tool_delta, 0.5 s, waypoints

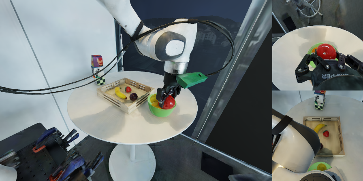R 162 306 413, -1 100 -1, -84 -1 -54, 73. Camera 397, 1 49 87, 100 -3 0

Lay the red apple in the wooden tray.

R402498431501501504459
